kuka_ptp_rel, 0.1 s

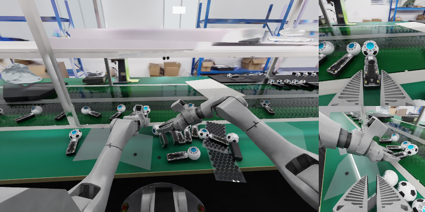R joints -55 -34 -29 -106 13 -52 53, 320 24 115, 30 72 -62, 93 -37 0, 23. L joints 69 -1 10 -95 -8 51 11, 493 133 54, 86 -6 -51, -6 -100 0, 47. Base. Camera -242 23 573, 87 1 -49, 1 -100 0

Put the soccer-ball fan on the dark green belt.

R: PTP_REL {A1 0.00, A2 0.00, A3 0.09, A4 0.00, A5 0.09, A6 0.05, A7 0.05}
R: GRIP(24.7)
L: PTP_REL {A1 -4.32, A2 0.02, A3 0.44, A4 7.98, A5 -0.01, A6 -3.67, A7 -1.37}
L: GRIP(34.3)
